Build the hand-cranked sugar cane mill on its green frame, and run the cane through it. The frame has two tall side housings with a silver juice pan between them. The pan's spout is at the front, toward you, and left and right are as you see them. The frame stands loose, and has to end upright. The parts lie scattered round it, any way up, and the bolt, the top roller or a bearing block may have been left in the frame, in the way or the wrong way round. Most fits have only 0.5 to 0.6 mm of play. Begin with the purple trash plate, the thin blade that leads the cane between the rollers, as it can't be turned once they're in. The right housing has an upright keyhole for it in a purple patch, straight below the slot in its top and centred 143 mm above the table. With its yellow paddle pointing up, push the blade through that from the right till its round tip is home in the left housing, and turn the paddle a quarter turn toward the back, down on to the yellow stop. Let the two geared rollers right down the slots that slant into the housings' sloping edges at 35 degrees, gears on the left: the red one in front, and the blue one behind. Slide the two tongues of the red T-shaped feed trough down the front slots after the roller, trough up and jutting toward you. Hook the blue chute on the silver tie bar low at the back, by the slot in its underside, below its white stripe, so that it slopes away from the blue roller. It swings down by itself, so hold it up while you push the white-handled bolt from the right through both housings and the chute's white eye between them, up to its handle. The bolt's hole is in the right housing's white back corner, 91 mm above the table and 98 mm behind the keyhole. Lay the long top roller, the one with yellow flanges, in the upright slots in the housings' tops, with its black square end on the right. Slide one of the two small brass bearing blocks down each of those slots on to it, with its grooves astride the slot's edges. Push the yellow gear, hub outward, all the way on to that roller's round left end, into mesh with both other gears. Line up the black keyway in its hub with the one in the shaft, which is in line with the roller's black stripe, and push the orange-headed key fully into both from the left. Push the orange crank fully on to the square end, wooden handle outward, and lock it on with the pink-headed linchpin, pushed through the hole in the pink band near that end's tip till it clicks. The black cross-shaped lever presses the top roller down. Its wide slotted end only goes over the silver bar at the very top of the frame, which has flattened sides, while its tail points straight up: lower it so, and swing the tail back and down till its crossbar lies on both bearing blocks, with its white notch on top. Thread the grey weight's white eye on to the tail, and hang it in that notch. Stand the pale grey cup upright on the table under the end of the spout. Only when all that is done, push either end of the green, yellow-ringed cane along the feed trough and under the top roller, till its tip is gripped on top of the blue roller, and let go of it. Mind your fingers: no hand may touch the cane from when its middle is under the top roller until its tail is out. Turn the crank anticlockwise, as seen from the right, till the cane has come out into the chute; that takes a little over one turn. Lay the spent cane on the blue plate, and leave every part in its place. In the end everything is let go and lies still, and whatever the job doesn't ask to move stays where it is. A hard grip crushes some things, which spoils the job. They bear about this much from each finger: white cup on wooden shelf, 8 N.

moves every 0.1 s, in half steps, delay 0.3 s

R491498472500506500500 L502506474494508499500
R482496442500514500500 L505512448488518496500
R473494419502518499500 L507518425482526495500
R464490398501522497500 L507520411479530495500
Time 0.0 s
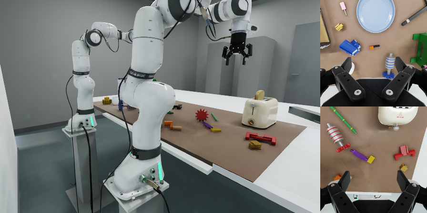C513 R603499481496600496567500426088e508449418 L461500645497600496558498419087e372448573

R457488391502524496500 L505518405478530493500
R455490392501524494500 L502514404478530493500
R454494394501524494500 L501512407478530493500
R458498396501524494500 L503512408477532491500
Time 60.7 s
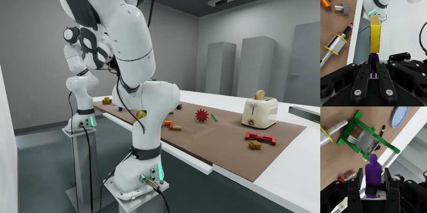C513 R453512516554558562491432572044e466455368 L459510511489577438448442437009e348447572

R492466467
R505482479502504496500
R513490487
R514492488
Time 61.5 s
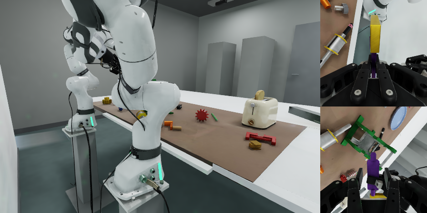C513 R445506510553559562490432573044e468457365 L459510511489577438448442437009e348447572

R505496497
R504500499
R504504502
R504506502
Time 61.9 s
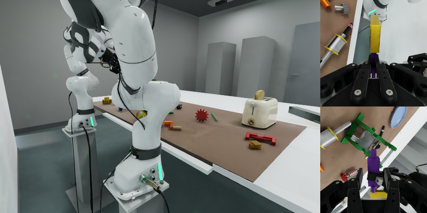C513 R446505509554558561491432573044e468457364 L459510511489577438448442437009e348447572

R502504503
hold
hold
hold
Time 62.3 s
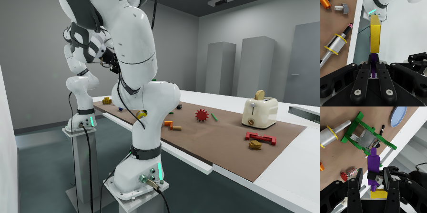C513 R447505508554558561491432573044e468458363 L459510511489577438448442438009e348447572

hold
hold
hold
hold
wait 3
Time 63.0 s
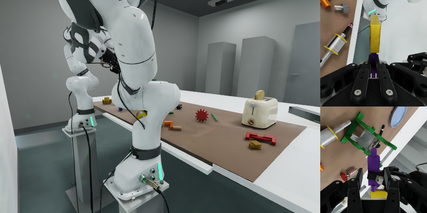C513 R447505509554558561491432572044e468458363 L459510511489577438448442438009e348447572

R526466485502508513523 L520472522509494492491
R551430468501518526523 L542442547519488482491
R565408460499522534523 L546432556526482475491
R565400453498524536510 L541438559531480471491
R550414456498520533500 L529454546530482472491
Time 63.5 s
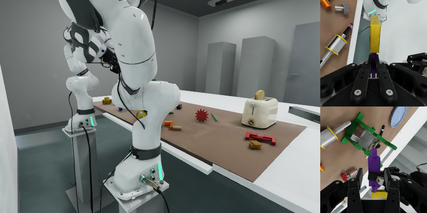C513 R447505509554558561492432572044e468458363 L459509511489577438448442437009e348447572

R543428463498524536500 L522468539532482468491
R540436470497526538500 L520476540535480466491
R540442480495530542500 L517482539539478461491
R537446487495532545500 L510486536539476458491
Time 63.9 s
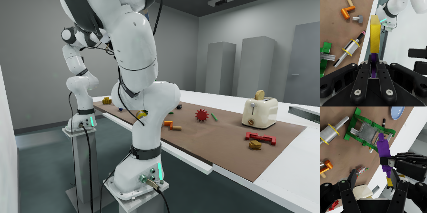C513 R458490503549567556514431571067e472460357 L466498518504584446448456427009e344447572

R534452496495534545500 L505490535537478455491
R531458503496536547500 L502490535537478455491
R526464509494538548500 L499492537536480453491
R523470516492538549500 L498494536536480453491
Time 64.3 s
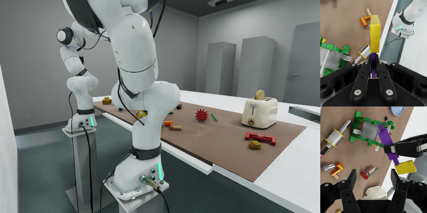C513 R464481500541576550536436568067e474460357 L469493522523589461451476416009e337449570

R519474521491538550500 L498494536538482452491
R520476525491536550500 L497494534539482454491
R518478526491536550500 L497492534540484453491
R516478528491536550500 L497490534539486451491
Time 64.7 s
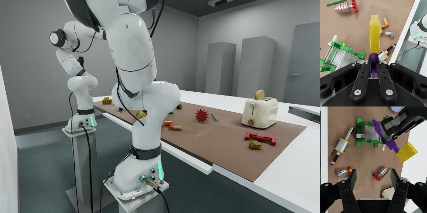C513 R468474499530584546559446560067e474459359 L470491525544587478457499410009e327452568

R514480527490536548500 L498488533541488450491
R514482527490536548500 L497488534541488450491
R515484529490536548500 L493490529533492463491
R515484529489536551500 L493494525523494477491
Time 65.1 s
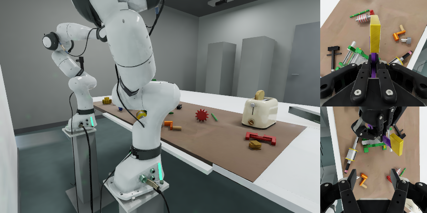C513 R471470502515589542579463549067e474456363 L471489527562579495466521408009e317456562

R516486530489536551500 L494494519516498484491
R514486531489534551500 L499492516511500488491
R514488531488534550500 L501492512510500490491
R512490531488534550500 L501494512510500490491
